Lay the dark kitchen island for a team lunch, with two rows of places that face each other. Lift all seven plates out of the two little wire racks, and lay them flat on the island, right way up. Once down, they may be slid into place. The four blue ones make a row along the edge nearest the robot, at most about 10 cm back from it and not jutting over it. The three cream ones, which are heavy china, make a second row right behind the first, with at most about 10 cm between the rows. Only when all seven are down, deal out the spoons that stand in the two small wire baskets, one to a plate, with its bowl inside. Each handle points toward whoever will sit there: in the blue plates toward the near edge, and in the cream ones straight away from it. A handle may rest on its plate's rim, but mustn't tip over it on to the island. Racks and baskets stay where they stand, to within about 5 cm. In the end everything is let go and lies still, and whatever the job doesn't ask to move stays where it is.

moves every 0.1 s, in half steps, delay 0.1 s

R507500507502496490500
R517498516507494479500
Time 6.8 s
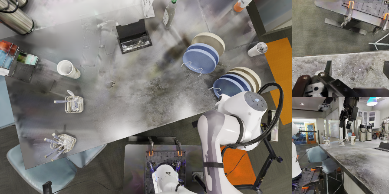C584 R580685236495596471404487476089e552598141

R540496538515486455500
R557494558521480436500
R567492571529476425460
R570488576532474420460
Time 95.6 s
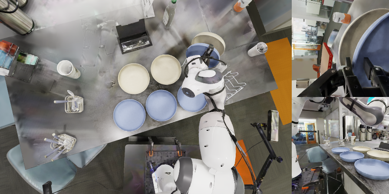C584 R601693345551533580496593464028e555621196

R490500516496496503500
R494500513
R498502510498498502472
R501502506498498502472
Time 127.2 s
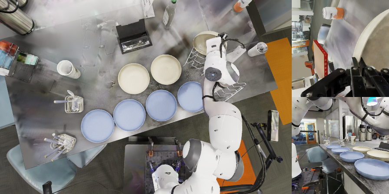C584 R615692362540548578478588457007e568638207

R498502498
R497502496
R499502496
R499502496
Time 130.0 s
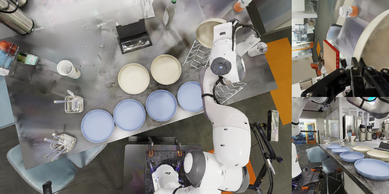C584 R607663361542548577473588460007e565627199

R352478415490534538493
R350490406490536540493
R359500398490538540493
R367504397492540540493
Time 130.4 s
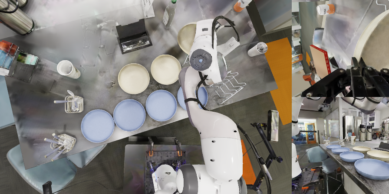C584 R582666352542563566453577457007e556618193

R373508398492540540493
R374510402494540539493
R376512406494540539493
R375514408494542539493
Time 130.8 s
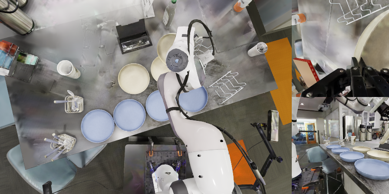C584 R558674338537576553432561459007e548613186

R377516411494542539493
R378518415494542541493
R378522417494542541493
R381524421492544542493
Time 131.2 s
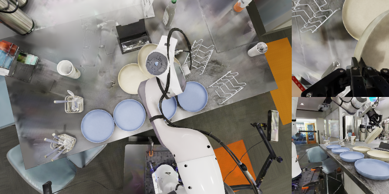C584 R534684324528588540416542466007e544610182

R381526423492544542493
R382526427492544542493
R382528429494544543493
R382530429492544544493
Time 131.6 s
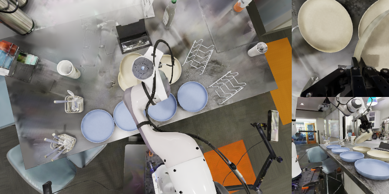C584 R512695310514595527404520478007e541609180

R383532433494546543493
R382534441495546545493
R383538447497548545493
R385542451495548547493
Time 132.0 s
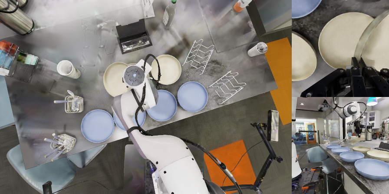C584 R490707296497599516400498494007e538609179

R388546454495548547493
R390552458495548547493
R402558470495548545493
R412564483495548545493
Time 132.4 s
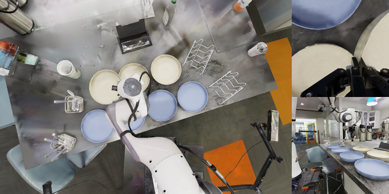C584 R471719283476597510404475512007e536609179

R446564506497540535493
R476562528501532522493
R496550543506522513493
R504538552507516509493
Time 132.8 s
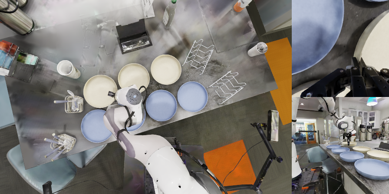C584 R462733275464593508411463527007e535611183

R504524554509512507493
R502514554509512507493
R502502552509512505493
R502494552509510505493
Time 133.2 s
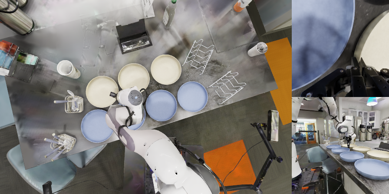C584 R462741275463592509412462529007e535615188

R503490548509510505493
R503490548507510505493
R503490548507510505493
R503490546507510505493
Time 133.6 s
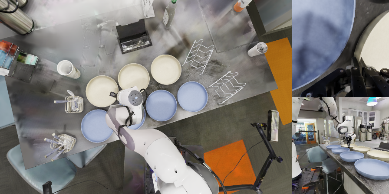C584 R462742276463592510412462528006e534615188

R503490546507510505493
R503490546507512505493
R502488542507510503493
R501488536505506503493
R498490525
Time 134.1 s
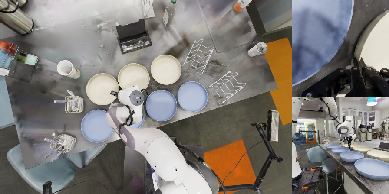C584 R463742279462591513414460530006e535616189

R496490515
R497492505
R498494498
R499496494
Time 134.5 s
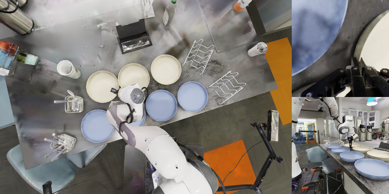C584 R463741282461591514415458531006e535617190

R499498494
R499498494
R499498494
R499498494
R499498494
R501498496
R503498495
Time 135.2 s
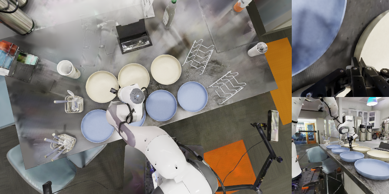C584 R462741282461591514414458531006e535617190

R504498497
R506498497
R506496497500502498521
R506496497500502498521
R507490495500500498520
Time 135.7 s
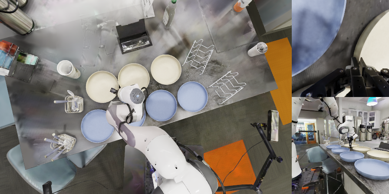C584 R462740282461591515415458531012e535616190

R509490491498500498510
R520478485
R531464477
R526446472486504502500
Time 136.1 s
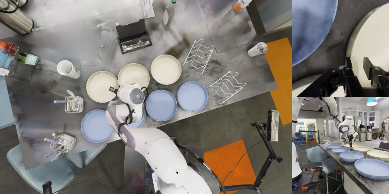C584 R462735284461590517415457531028e535614187

R519434467479510505500
R481426467466522513520
R442424466456532517520
R405428472449538522517
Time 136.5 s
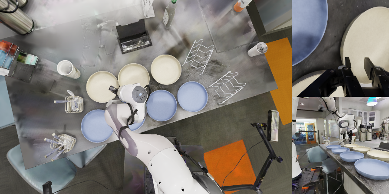C584 R462723281458590512420457542035e536610181

R379436476445540523507
R365448480443540523500
R360456485443540523500
R357468489441538523500
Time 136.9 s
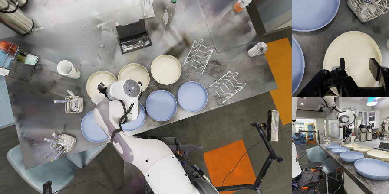C584 R445709275449586500437462568048e534610179

R353478494441538523500
R352486498439538523500
R350490499437540524500
R363500501441536523500
